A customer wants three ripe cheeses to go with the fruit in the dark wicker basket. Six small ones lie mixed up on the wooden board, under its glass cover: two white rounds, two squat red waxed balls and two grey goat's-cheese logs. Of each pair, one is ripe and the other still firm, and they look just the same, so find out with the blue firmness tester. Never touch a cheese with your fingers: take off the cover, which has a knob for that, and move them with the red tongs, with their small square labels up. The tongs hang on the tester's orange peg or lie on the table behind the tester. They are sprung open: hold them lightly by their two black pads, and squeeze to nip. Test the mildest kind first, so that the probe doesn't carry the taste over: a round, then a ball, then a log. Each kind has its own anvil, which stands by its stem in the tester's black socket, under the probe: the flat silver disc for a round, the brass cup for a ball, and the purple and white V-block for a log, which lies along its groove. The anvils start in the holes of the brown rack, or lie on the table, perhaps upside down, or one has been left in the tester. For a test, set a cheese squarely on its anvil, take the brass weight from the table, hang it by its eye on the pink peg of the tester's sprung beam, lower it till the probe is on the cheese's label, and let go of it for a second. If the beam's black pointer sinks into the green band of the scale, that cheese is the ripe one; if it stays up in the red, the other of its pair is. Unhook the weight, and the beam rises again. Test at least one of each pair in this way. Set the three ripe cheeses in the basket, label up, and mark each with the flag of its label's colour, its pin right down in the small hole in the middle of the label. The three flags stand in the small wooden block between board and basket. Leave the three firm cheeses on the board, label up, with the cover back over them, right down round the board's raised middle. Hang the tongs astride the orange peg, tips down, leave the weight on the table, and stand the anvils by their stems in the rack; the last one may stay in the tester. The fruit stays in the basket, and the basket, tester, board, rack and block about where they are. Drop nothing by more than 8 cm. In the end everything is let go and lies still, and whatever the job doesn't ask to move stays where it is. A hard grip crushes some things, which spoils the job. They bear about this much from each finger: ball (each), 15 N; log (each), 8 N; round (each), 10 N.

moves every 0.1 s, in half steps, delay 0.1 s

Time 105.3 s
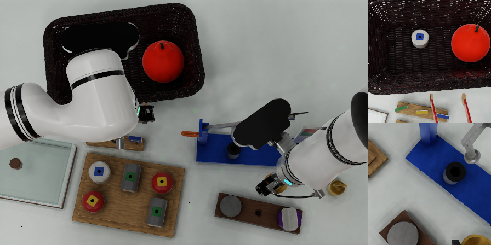C573 R541747293495600508581500559043e548611282 L477714311498598521600500507046e429639280

L524526439498506500500
L524530441498506500500
L522530441498504500500
L524530441498506500500
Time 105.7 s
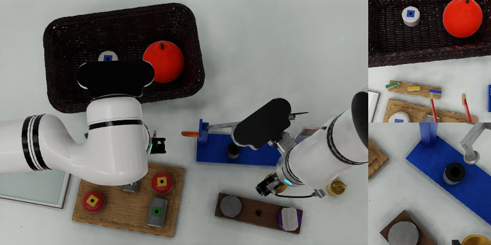C573 R541746293495600508581500559043e548610282 L482719299499598520600500504046e431644279

L523528447
L520522456498504498500
L514518464
L508510481e509520491
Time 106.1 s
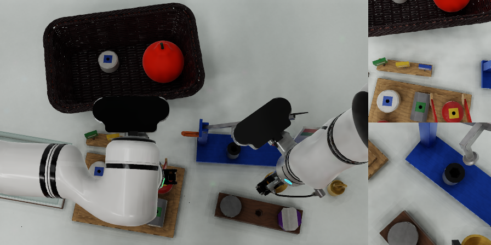C573 R541746293495600508581500559043e549610282 L486724289500598518600500501046e434649278

L506508483500502500500
L508508481
L508508481498502500500
L507506487
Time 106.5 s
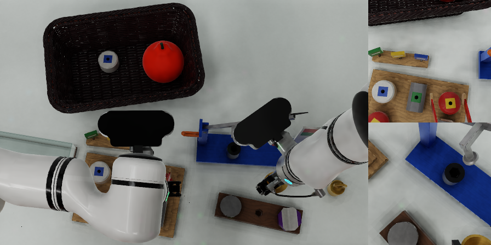C573 R541746293495600508581500559043e549610282 L488726285500598518600500501046e436652277

L505506489
L503506490
L503506490
L505506489500502500500
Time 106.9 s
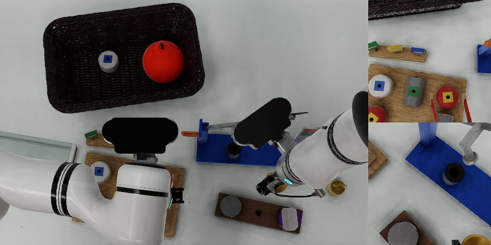C573 R541746293495600508581500559043e549610282 L489728283500598517600500500046e437653276

L505504489
L501502494
hold
hold
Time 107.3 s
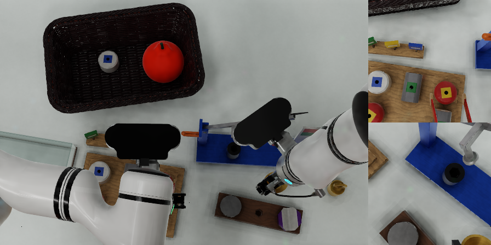C573 R541746293495600508581500559043e548610282 L489728281500598517600500499046e438655276

hold
R488492505513500509490 L501524506
R479484510524502520490 L501550512
R475480509528500521490 L503546510
R477480512530500521490 L503530506
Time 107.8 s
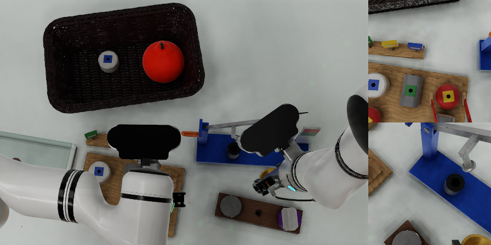C573 R538744295486597519582500558043e547611281 L489734283500598518600500499046e437656275

R475482509530500521490 L502514502500500500488
R479484508528502521490e467558491 L502504500500500500488
R477488508528500519490e473570493 L502500500500500500490
R467490507528496519490 L500500502500500500491
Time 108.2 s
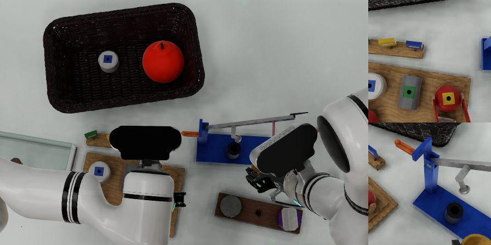C573 R534739299472587541582500557043e542619281 L489737283500598518600500499044e437657274

R466500522524502518490 L500500502500500500491
R467506532520502514490
R476504521511500509490e527528509
R487508511e531506513 L500484500
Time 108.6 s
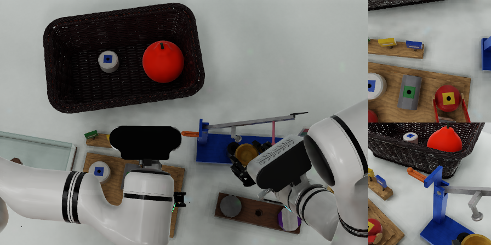C573 R527739304462575554582500557043e543630280 L489737283500598517600500499043e437657274

R492508519 L500470500
R490506519 L500468502
R491506511 L500476502
R493502509e519498506 L500480500
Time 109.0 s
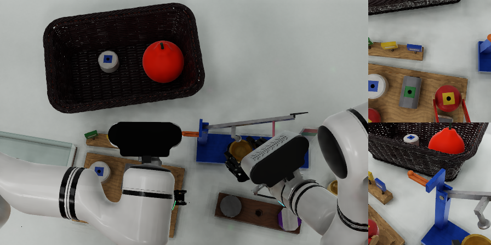C573 R525741307462575555582500557043e546631282 L490732283500598517600500499043e438655275

R493502507e523498508 L498484500
R499502510 L498486500
R497502508 L498486500
R495502507 L500486500
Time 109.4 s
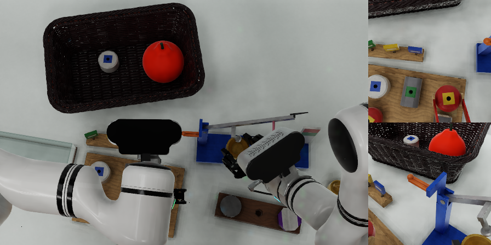C573 R523741308462575555582500557043e549630283 L489729283500598517600500499043e438654276

R495502509 L500486502
R496502504e515500505 L500490502
R496500502e515500505 L498496500
hold
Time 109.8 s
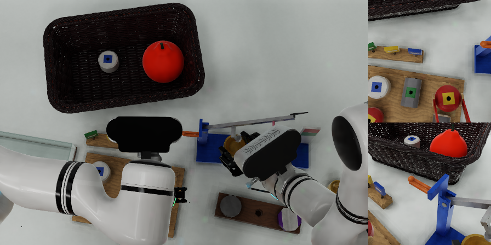C573 R523742309462575555582500557043e550631283 L490727283500598517600500499043e439653277

hold
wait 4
R500502500
R500506500
R500512500
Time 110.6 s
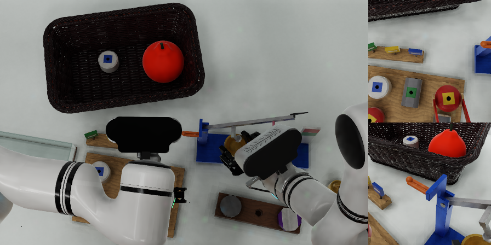C573 R523742310462574555582500557043e550631283 L489727283500598518600500499043e438653277

R500514498
R501514494
R499514494e516514502
R500516496e521514504
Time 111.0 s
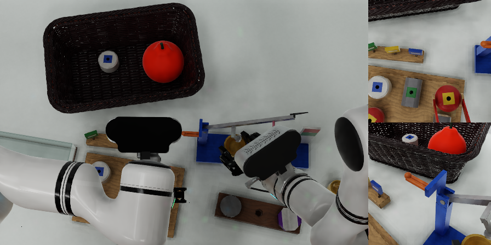C573 R523744310462574555582500557043e551633283 L489727283500598518600500499043e438653277

R502514498
R502508498
R500504498
hold
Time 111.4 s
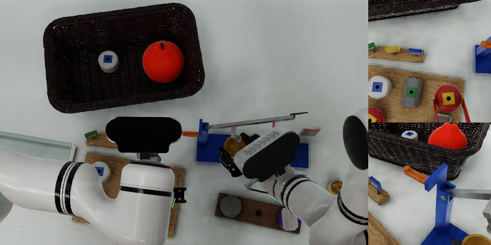C573 R523746310462574555582500557043e553635283 L489727283500598518600500499043e438653277

hold
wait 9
R502502498500500500514
R502502498500500500513
R500502498500500500511
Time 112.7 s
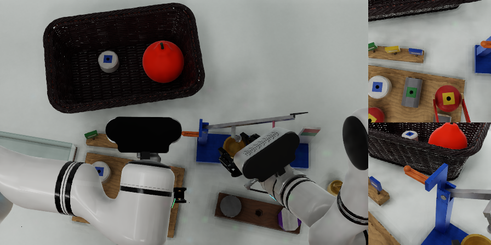C573 R523746310462574555582500557048e553635283 L489727283500598518600500499043e438653277

hold
hold
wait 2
R513480485 L525496506500508500490
R523462470 L549492511500516500490
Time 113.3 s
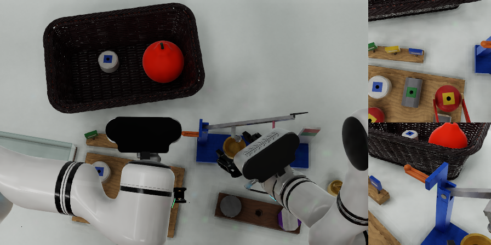C573 R523745309462574555582500557054e554635283 L490727283500598517600501498043e440653277

R537464472498504498493 L568490513500518498490
R548476477496508498493 L567490511500518498490
R556488478496510496495 L565490509500518498490
R560496478494510497500 L565490509502518498490
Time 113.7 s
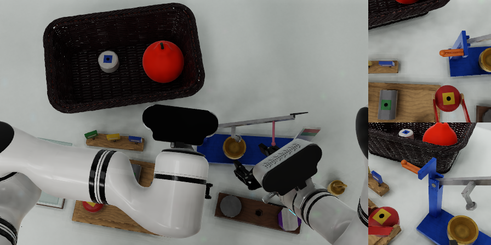C573 R531740302465576554584500554049e557632285 L501726286502599517599501486043e449651280

R560498478494512497500e545502505 L565490511502518498490
R560498480494512497500e549504505 L565490511500518500490
R560500478494512499500 L559492522500514500490
R562498478494512499500 L552494533500512498490
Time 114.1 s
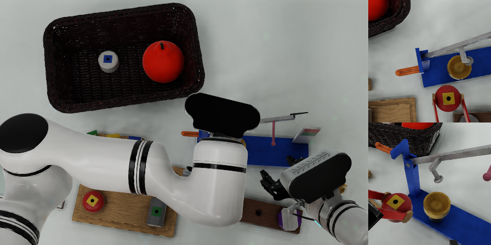C573 R543740297471580553588501548048e565632286 L513724289504599517597501474043e458648281

R560498476494514497500 L537500546500506498490
R562498478494514497500 L528504553
R562500478494512497500 L518516536e515484505
R562500478494512497500 L514526515e510492501
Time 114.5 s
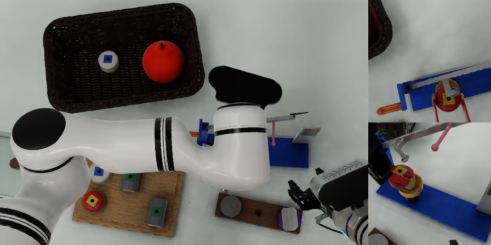C573 R556740292477583551592501540048e571633285 L520725298505599516596500470043e463645281

R535498486498508500500 L507516505
R529500489498506500500 L504504502502502500508
R535502486496506498500 L504502500
R539502486496508496500 L504502500
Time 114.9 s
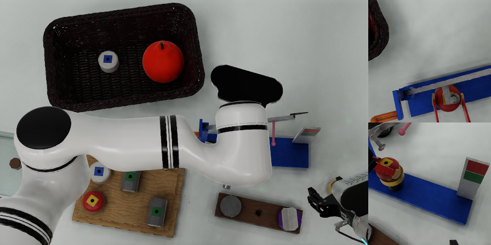C573 R564740288481584550594501535048e577634285 L520728299505598517596500470044e464644282

R521500492498506498500 L504502500
R518502494 Le503486506
R519504494498504500500 Le501484506
R519506494 L500498504
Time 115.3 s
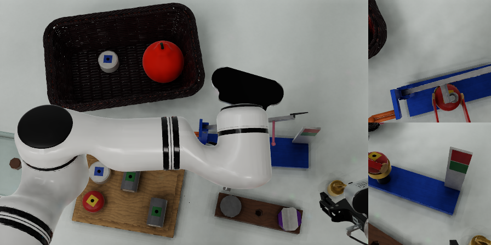C573 R569741286483585549595500532048e580634284 L521728299505598517595500470044e464643282

R516506494498504498500 L500498504
R514504495
R512504497
R514504497498504500500
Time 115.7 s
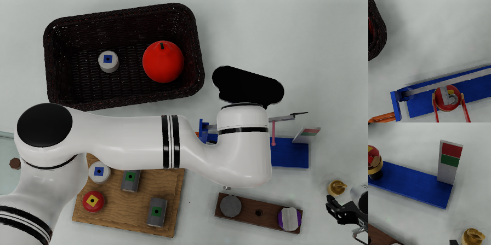C573 R572742285485586548595500530048e581635284 L521728299505598517595500470044e464642282

R514504497
R510502497 Le503484506
R504500500 Le502486504
hold
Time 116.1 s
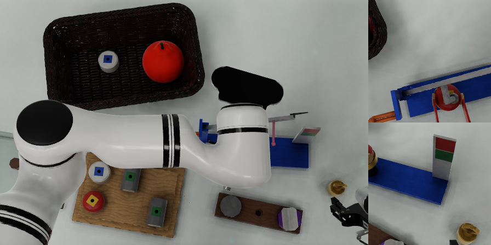C573 R574743284486587548596500528048e583635284 L520728299505598517595500470044e464641283

hold
hold
hold
hold
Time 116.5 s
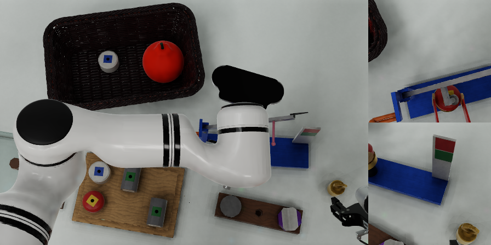C573 R574743284486587548596500528048e583635284 L521728300505598517595500470044e464641283

hold
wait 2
R497524512 L502500500500500500509
R492546525
R491556527
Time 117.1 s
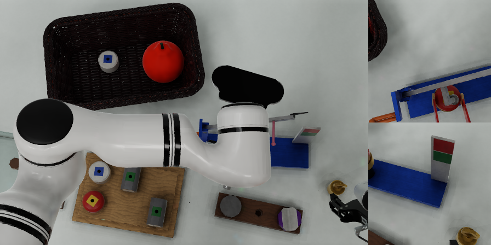C573 R574745287486586549596500528048e582636284 L521728300505598517595500470044e464640283

R490558525498496500500
R493536511
R494522503
R495522507
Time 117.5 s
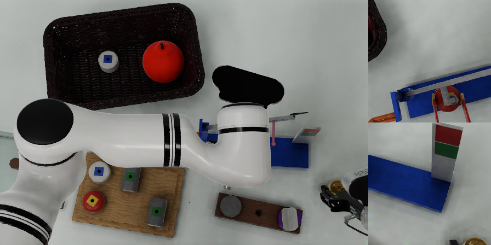C573 R572754292485586548596500529048e580640283 L521728300505598517595500470044e464640283

R496516504500500500460
R498506496500500500460 Le500490504
R500502496498500498465 Le500490504
R500502498500500498473
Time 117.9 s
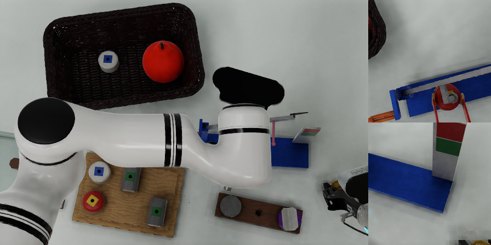C573 R572756293485586548596500529028e579641283 L521728299505598517595500470044e464640283

R498502498500500500473
R498502496500500500473
R498486496
R498472496
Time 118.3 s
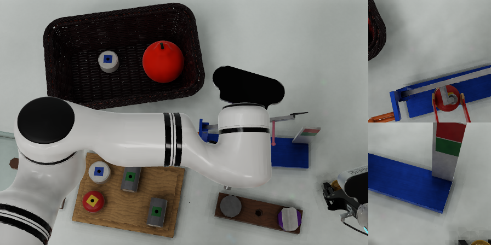C573 R572756292486587548596500529028e579641283 L521728299505598517595500470044e464639283

R501468508
R503472512
R503478508
R503480508
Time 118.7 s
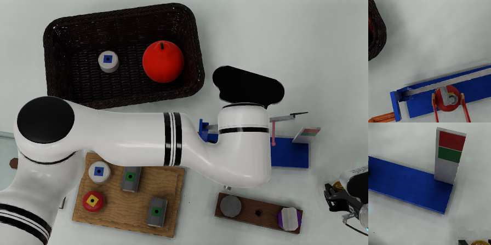C573 R571751292486587547596500529028e579637284 L521728300505598517595500470044e464639283

R503482506
R503484506
R503486506
R503484506 Le500488504
